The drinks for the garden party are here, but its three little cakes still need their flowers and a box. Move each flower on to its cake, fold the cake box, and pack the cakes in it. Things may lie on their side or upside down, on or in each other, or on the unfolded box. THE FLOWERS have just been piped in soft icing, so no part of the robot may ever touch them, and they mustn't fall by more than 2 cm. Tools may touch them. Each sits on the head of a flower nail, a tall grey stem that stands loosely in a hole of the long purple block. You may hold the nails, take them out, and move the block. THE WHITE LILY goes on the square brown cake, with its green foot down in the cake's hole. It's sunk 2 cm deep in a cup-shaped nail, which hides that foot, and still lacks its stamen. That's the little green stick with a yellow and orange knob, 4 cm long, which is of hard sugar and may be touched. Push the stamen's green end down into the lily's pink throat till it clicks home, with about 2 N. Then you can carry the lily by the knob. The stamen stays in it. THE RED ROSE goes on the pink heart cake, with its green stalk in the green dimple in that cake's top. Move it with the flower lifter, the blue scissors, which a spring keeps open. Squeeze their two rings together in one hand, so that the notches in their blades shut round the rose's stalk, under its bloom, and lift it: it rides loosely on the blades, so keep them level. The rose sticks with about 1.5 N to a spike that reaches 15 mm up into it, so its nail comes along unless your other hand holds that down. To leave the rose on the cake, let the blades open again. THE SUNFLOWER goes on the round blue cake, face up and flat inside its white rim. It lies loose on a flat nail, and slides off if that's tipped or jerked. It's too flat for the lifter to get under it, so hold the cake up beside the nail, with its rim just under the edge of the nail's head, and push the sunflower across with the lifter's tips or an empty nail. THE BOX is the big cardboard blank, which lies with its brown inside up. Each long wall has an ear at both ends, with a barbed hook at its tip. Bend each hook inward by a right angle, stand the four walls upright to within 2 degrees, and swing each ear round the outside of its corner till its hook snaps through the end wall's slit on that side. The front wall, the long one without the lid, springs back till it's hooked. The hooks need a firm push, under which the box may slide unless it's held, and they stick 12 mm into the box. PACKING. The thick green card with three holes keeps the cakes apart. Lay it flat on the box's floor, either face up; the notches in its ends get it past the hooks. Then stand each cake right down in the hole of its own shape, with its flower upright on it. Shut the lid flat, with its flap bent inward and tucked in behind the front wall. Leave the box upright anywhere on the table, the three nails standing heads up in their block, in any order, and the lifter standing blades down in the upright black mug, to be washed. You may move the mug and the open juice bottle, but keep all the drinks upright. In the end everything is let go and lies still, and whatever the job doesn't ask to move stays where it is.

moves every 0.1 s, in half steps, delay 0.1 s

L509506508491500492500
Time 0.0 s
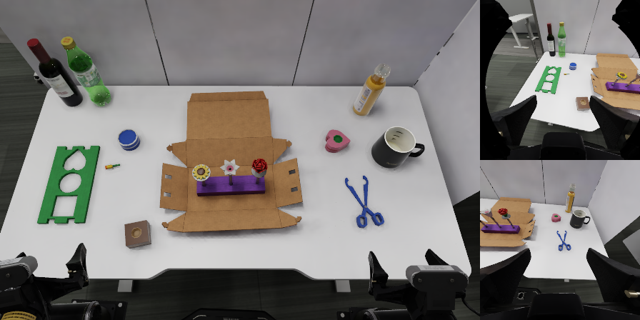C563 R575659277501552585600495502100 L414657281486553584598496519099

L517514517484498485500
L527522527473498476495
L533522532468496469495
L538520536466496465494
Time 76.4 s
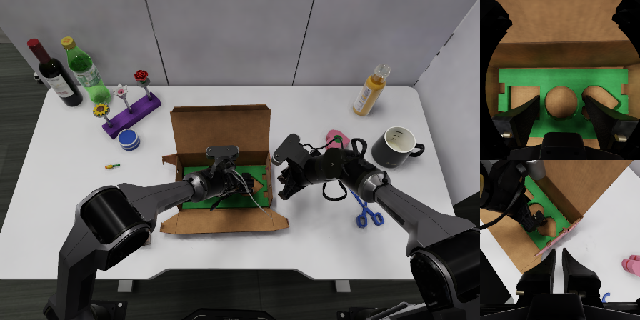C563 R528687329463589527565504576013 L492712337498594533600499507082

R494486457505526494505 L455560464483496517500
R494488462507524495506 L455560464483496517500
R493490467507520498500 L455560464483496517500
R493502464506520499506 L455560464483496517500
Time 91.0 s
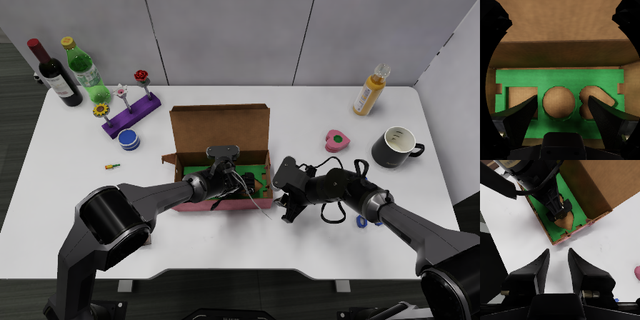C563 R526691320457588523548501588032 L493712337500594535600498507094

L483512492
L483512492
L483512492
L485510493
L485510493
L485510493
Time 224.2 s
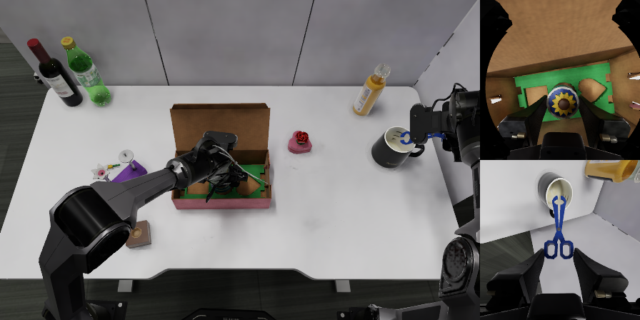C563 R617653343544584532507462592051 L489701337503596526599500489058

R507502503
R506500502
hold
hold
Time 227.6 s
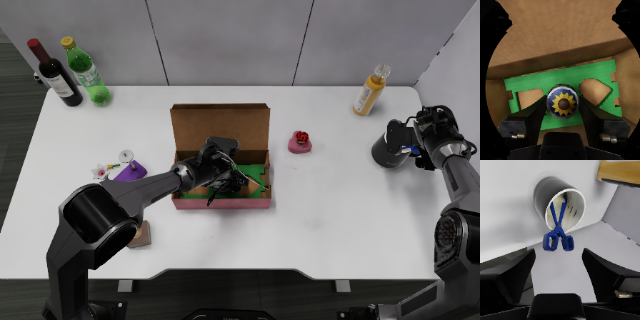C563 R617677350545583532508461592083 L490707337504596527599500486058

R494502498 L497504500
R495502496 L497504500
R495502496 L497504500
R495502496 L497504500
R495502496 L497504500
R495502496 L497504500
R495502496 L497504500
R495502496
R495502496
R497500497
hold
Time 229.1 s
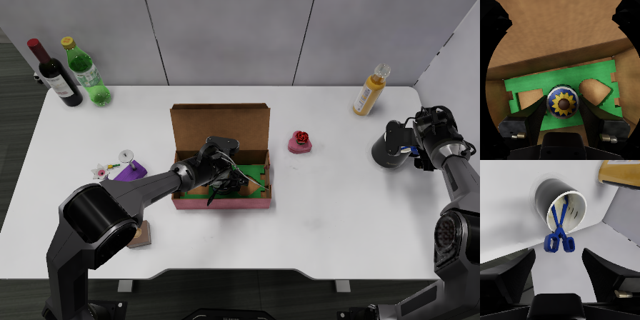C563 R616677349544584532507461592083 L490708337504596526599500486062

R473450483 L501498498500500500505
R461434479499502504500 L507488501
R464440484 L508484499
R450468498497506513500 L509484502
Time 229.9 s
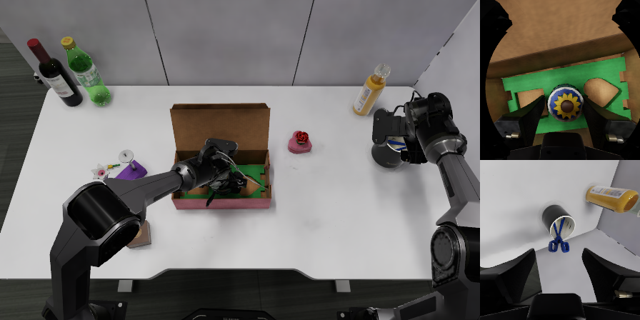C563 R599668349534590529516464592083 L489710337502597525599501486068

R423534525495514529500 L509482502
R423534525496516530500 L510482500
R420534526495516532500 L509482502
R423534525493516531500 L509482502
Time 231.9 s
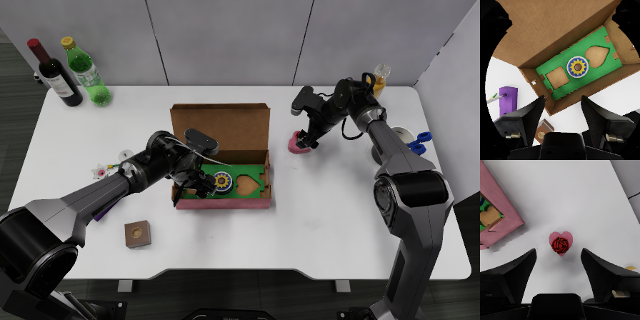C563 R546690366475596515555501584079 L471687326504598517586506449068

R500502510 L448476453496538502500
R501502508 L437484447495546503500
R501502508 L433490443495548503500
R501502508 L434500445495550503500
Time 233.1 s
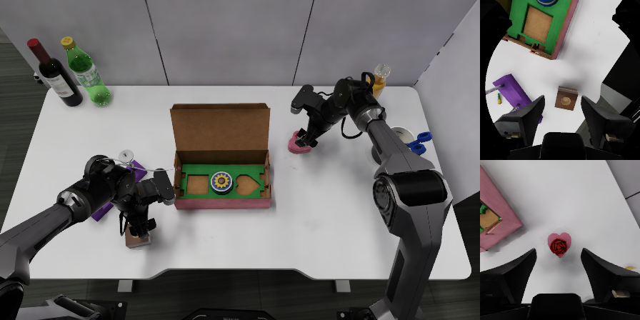C563 R546690366475596516556501583079 L442693306501600502541502409068

L478506480503522500500
L490498487504514498500
L492496491504512498504
L491496492504512498500
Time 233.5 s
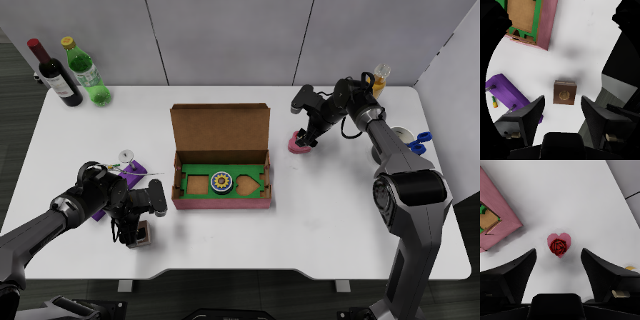C563 R546690367475596516556501583079 L438696303501600500532500405069

L489496491504512498500
L491496492504512498500
L491496492504510498500
L492496494506510499500
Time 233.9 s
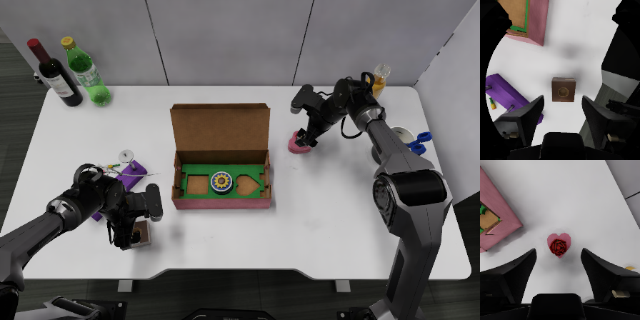C563 R546690367475596516556501583079 L436697302500600499527499404071

L495496493506510499500
L498492496506506499500
L501490498507504498500
L502488501507502498500
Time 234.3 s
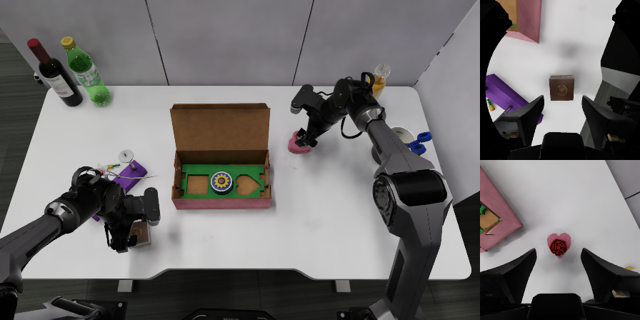C563 R546690367475596516556501583079 L434698301500600499524499403071

L503490503505502497500
L504490501
L504490501
L504490501
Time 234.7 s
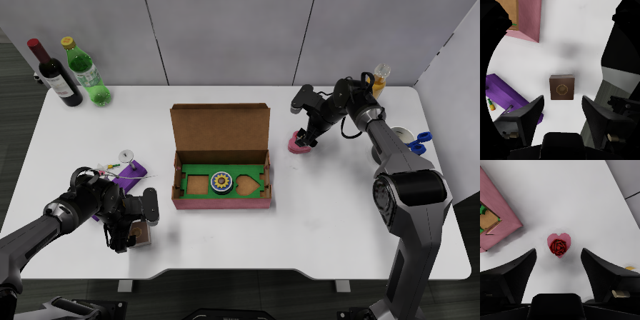C563 R546690367475596516556501583079 L434698301500600499523499403071

L506490499
L507490501
L507490501
L507490501
L507490501
L507490501
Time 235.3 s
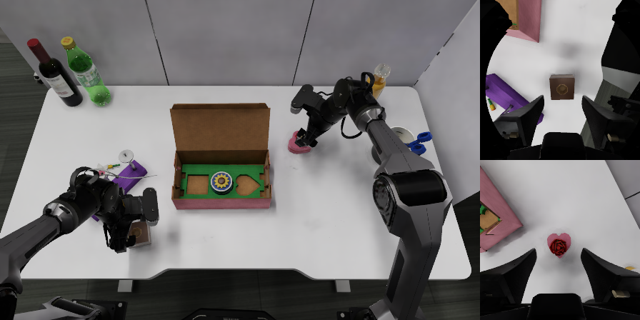C563 R546690367475596516556501583079 L434697301500600500523500403071

L506490499
L504494498
L504496498
hold
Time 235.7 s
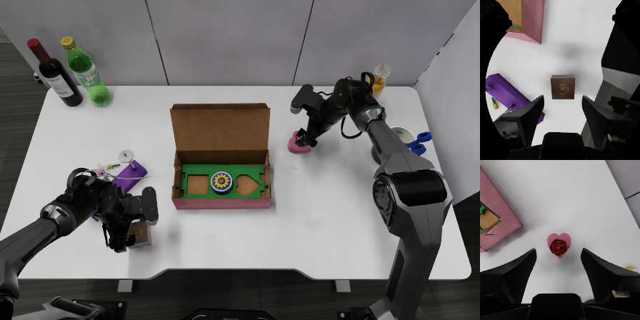C563 R546690367475596516556501583079 L434696301501600501524501403071

hold
hold
hold
hold
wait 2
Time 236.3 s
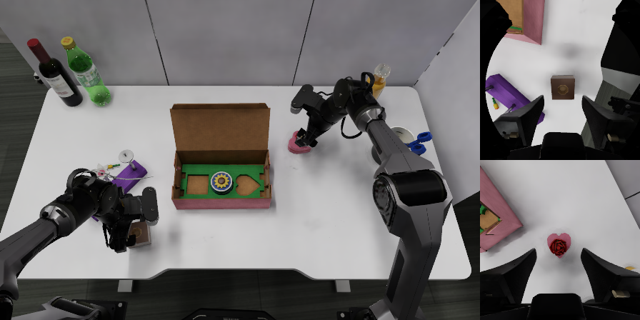C563 R546690367475596516556501583079 L435696301501600502523502403071

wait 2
R499514502500498500500 L500516500
R496528505 L499532502
R493546505500496500500 L499550502500498500500
R491556505499494502500 L499562502
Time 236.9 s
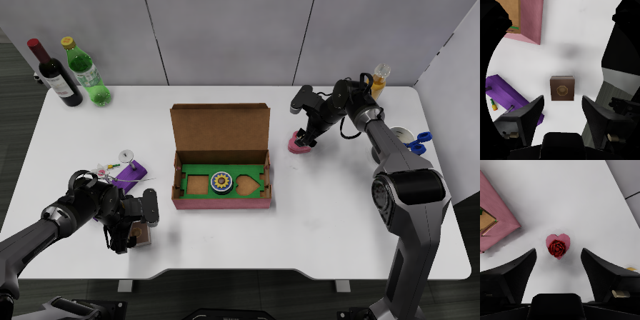C563 R546693368475595517556500583079 L435699301502600502523502403071

R489562504499492502500 L499562502
R489560501499492502500 L497556503499496502500
R491544498499494502500 L497538503
R491538498 L497522500
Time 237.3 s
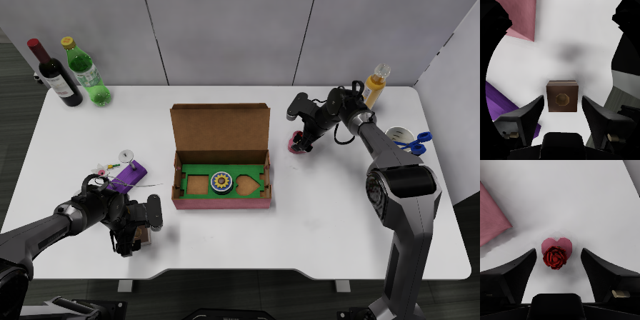C563 R545702369474595516554500584079 L435708301502600502524502403071

R493532499500496500500 L497512500
R493530499 L497510497
R495522496 L497508497
R497514495 L497508497
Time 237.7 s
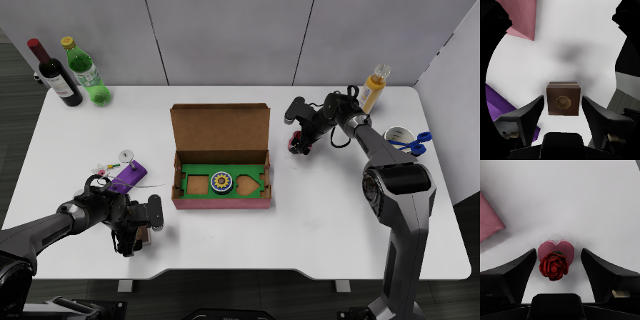C563 R544706370474595516553500585079 L435708301502600503525502403071

R498508493 L497508497
R498506493 L497508497
R498504493497496500495 L497508497499500502495
R498502496497498500495 L497508497499500502495
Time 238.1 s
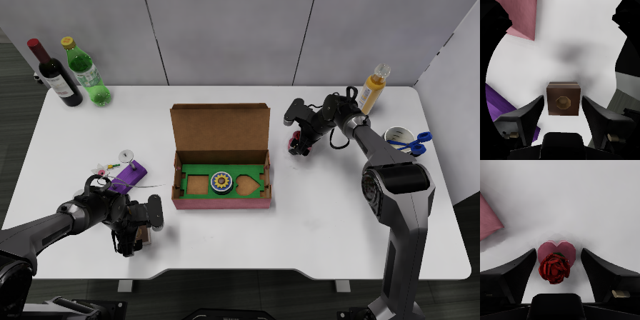C563 R544707369474595516553500585077 L435708301502600503525502403070

R498502496497498500492 L497506497499500502492
R498500496497498500492 L497504497499500502492
R498500496499498502492 L496504499499500502492
R498498496499498502492 L496504499499500502492
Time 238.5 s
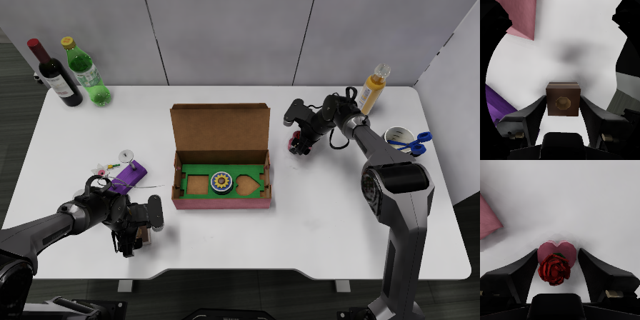C563 R544707369474595516553500585066 L435709301502600503525502403059

R499498494497498500492 L496504499499500502492
R499500494497498500492 L496504499499500502492
R501500496498498499492 L496504499499500502495
R501500496498498499495 L496504499499500502495
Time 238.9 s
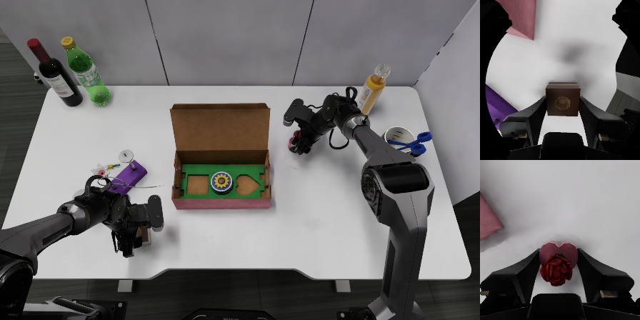C563 R544707369474595516552500585060 L435709301502600503525502403056

R499500494497498500495 L496504499499500502506
R499490494497498500506 L496496499
R499482494 L497488497
R499474494 L498482499
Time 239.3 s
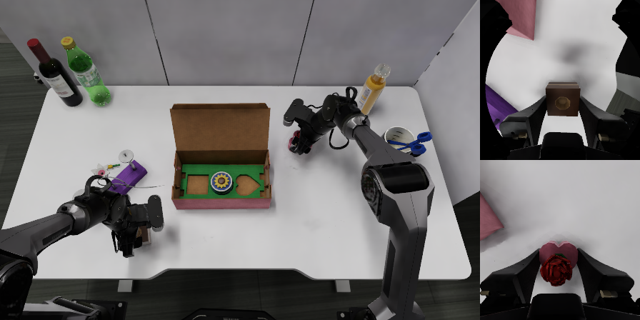C563 R544707369474595516552500585060 L435709301502600503525502403056

R501468496 L499474502
R501472496 L499476504
R501474498 L501480508
R502476501 L501486511
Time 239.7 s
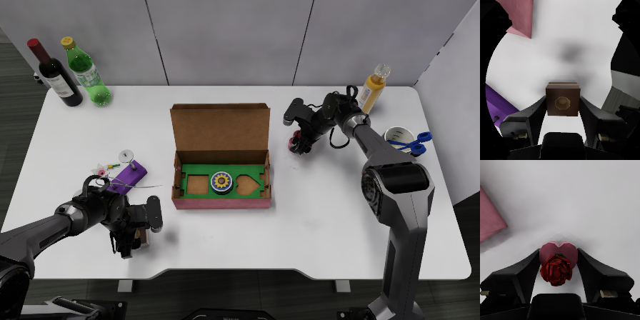C563 R544706369474595514552502586060 L434707300501600501525500403056

R502478501 L501486511
R503480500 L503486512
R501480498 L501488511
R501482498 L503488512
R503482500 L503488512
R503480500 L501488511
R503480500 L503488512
R501480498 L503488512
R503480500 L501488511
R503480500 L501488511
R503480500 L501488511
R503480500 L501488511
R503480500 L501488511
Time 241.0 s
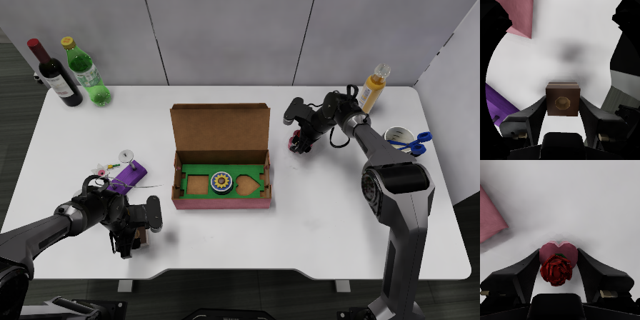C563 R543705369473595514552502586060 L434707300501600501525501403056

R503484500 L501490511
R503490500 L502494507
R502496501 L500496503
hold
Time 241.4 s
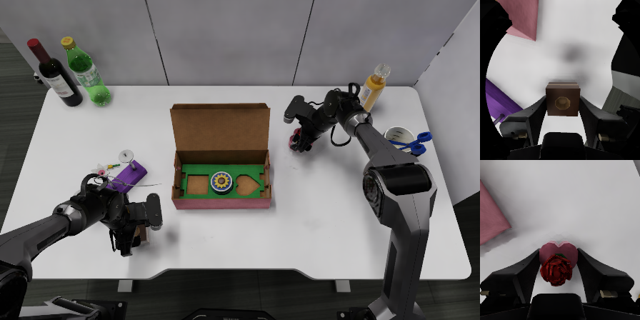C563 R544703369473595515552501586060 L435706301501600502525502403056

hold
hold
hold
L511482512500502500500
L522466520500504500500
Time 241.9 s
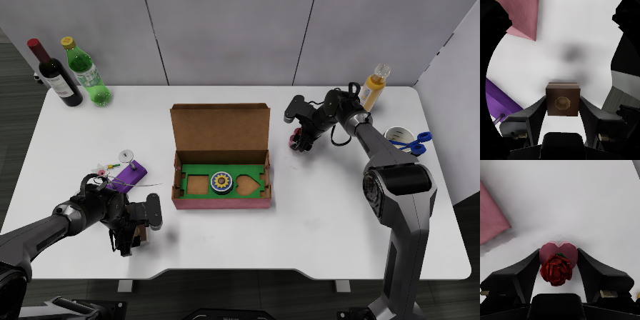C563 R544703369474595515552501586060 L435705301501600502525502403056

L541438538500508500500
L556418548500510500500
L567406557498512499500
L572404558497514500500
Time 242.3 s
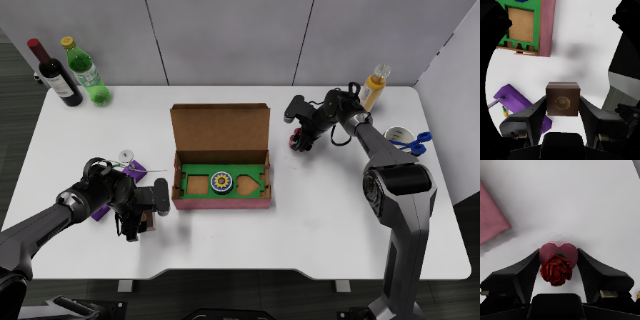C563 R544703369474595515552501586060 L443692310502600505520504402056

L570432554494514501500
L566456548494512501500
L564474549494510501500
L546488532496506502500
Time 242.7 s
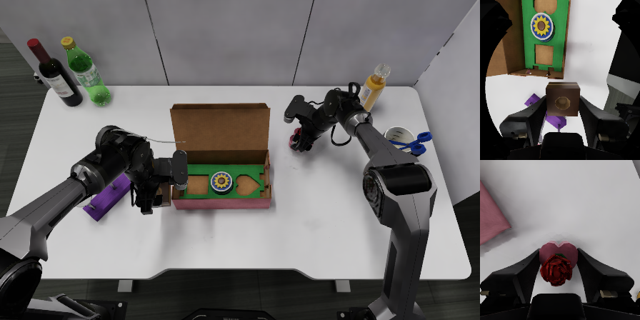C563 R544703369474595515552501586060 L454681320502600504513504401056

L549504534497506500500
L554518541497508500500
L563526553498510499500
L548522539498508499500
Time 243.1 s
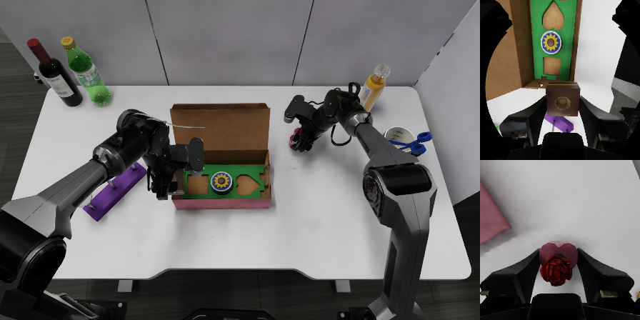C563 R544703369474595515552501586060 L462682328503600504509504400056

L546534535497508500500
L548546536497508500500
L551552536497508500500
L537556524497506500500
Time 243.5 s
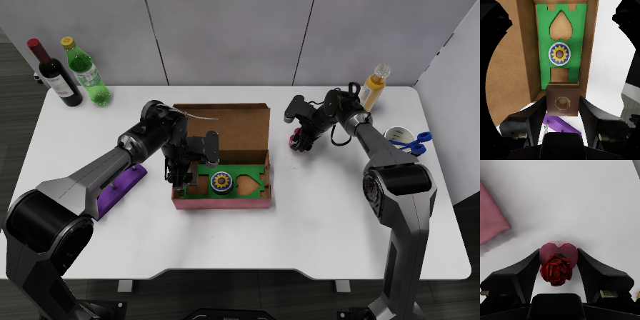C563 R544703369474595515552501586060 L468687334502600502506502400056

L524556514
L517552508
L513546506
L510538500
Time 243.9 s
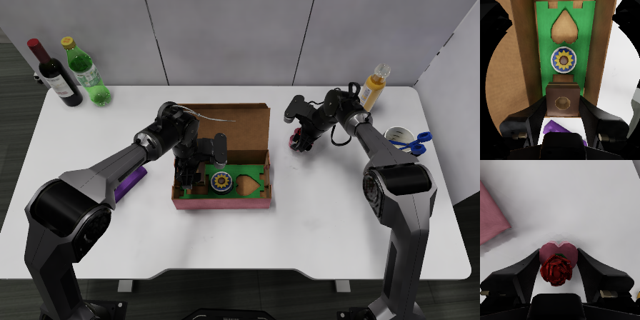C563 R544703369474595515552501586060 L471694336502600503505502400056

L505536497
L505534494
L505534494
L505534494
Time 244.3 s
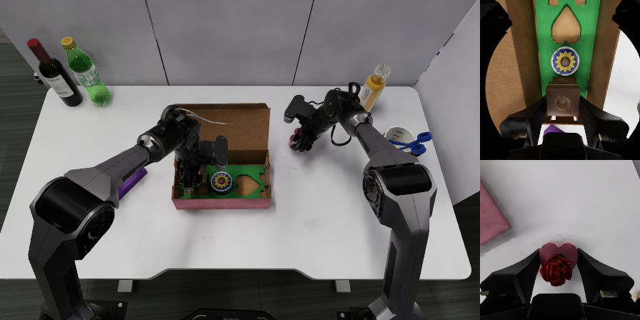C563 R544703369474595515552501586060 L471697336502600503505503400056

L505534494
L505532494
L505526494
L505520494
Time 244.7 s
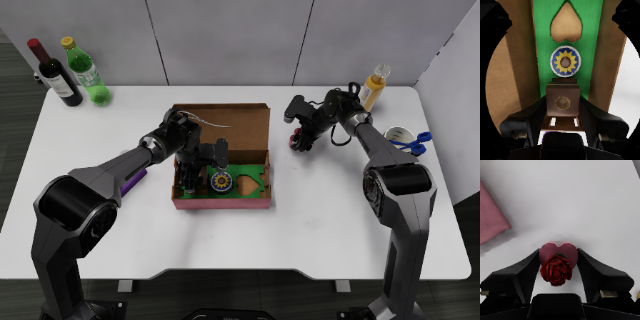C563 R544703369474595515552501586060 L471700337502600503505502400056

L503518493
L503516493
L502514494
L503510497
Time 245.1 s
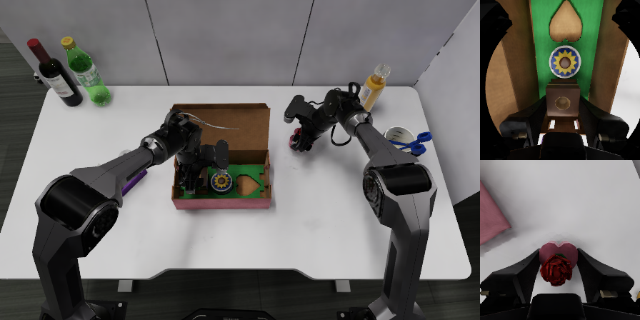C563 R544703369474595515552501586060 L471701336502600502505502400056

L503510497
L503510497
L503508497
L503508497
L503508497
L503508497
L503508497
L503506497
L503506497
L501504496
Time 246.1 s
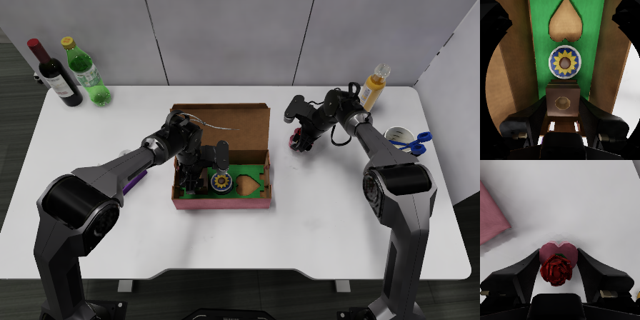C563 R544703369474595515552501586060 L471702336502600502505502400056

L501502496
hold
hold
hold
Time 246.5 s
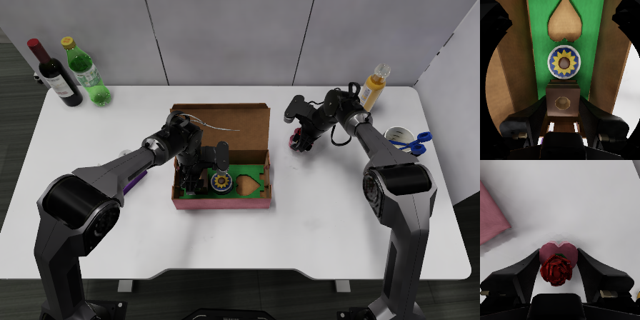C563 R544703369474595515552501586060 L471702336502600502505502400056

L501510496
L499518494
L500516497
L500516497
L500516500
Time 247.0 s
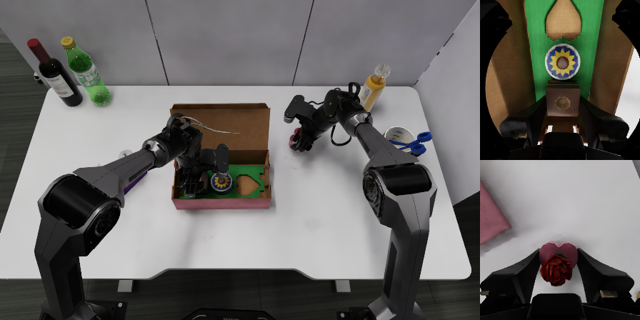C563 R544703369474595515552501586060 L471704335502600502505502400056

L500514500
L500514500
L502516501
L500518503
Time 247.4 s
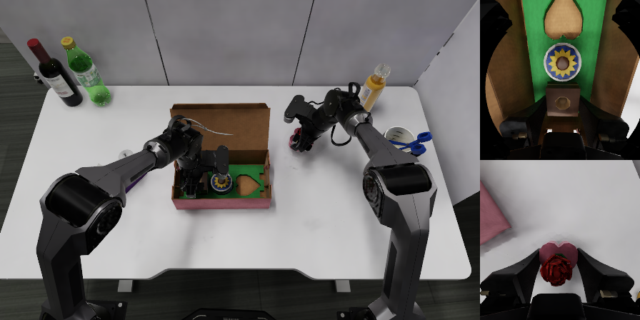C563 R544703369474595515552501586060 L471706335502600502504502400056

L500524503
L500522503
L499520502
L499506502
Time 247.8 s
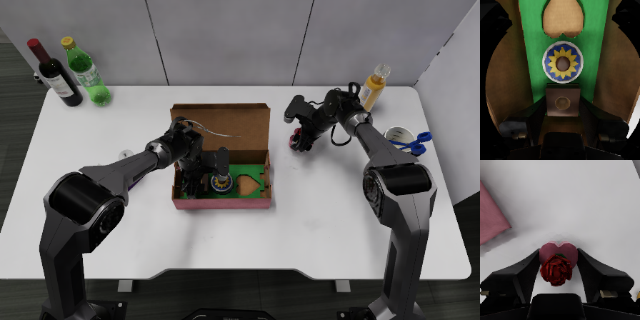C563 R544703369474595515552501586060 L471708336502600502504502400056

L499506502
L499506502
L499506502
L499506502
L499506502
L499506502
L499506502
L500506500500500500514
L500504500500500500510
L498502499500500500505
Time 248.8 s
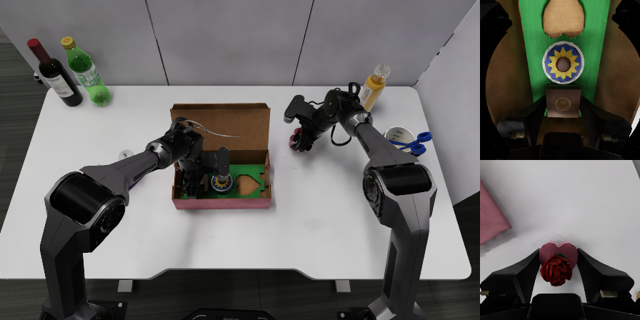C563 R544703369474595515552501586060 L472709336503600502504502400066

L497496497
L497494497
L497494497
L497494497
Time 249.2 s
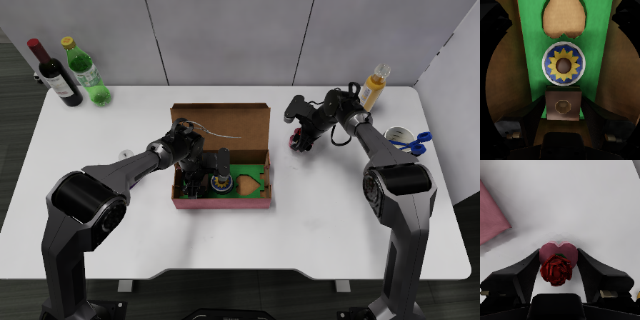C563 R544703369474595515552501586060 L472709336503600502504502400066

L497494497
L498494496
L497494497
R495490483500496500500 L497494497
R491478470500494500500 L497494497
R483464448500488500500 L497494497
R476452434501482498500 L497494497
R477458443503484500500 L497494497
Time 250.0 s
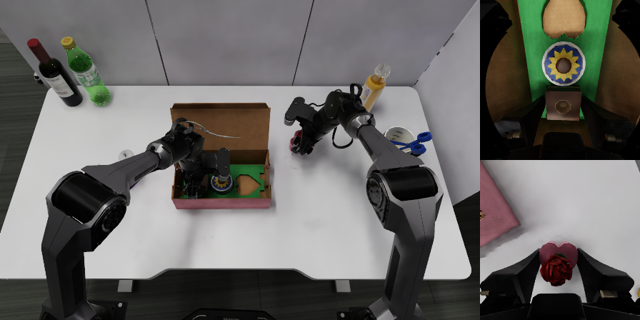C563 R542698363473595513548501587060 L472709336503600502504502400066

R474452433502480501500 L498474499
R471446421500478500500 L498454499
R464438407500474500500 L498418499
R458436402499474502500 L500388503
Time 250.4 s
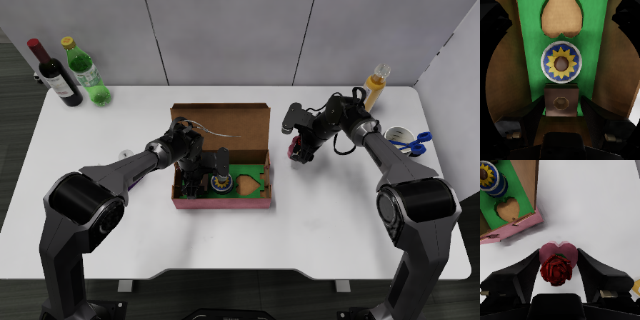C563 R539689352473595512539500592060 L471705335502600501504501400066

R454448414499474502500 L498380506505500494495
R451462427497476500500 L493384505508498491495
R448472437497476500500 L490394502509496489500
R462484454497484500500 L493424502508496491500
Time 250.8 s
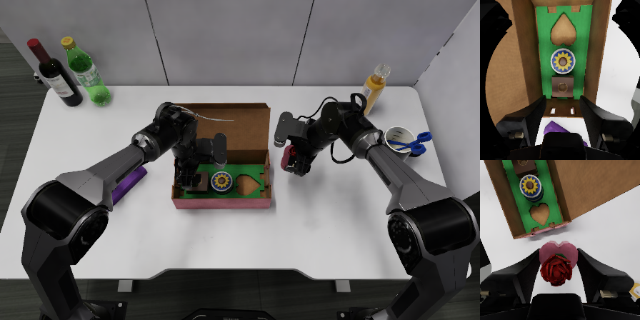C563 R531681341471595508527500596060 L470688336505600504505504400062

R455494467499484502500 L474436507508496491495
R444504473499482502500 L454440512509496489495
R429506474500480500500 L438436517511494486492
R445506482500484500500 L453454508506496489494
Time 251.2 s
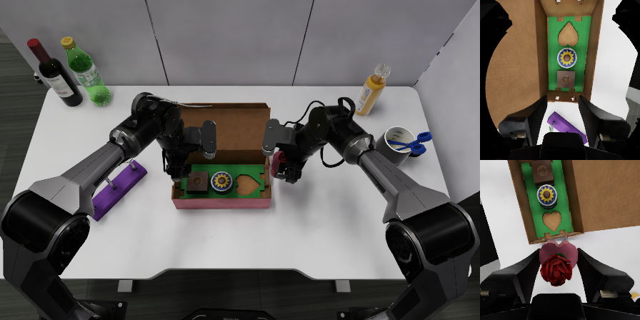C563 R523680336471595506518500598060 L465678338511599509509508401055

R446514490499486502500 L447472509503496493492
R444520499497488500500 L436484510501496493494
R436526503497486500500 L419486512501496493500
R444522499497488500500 L436488510501496496500
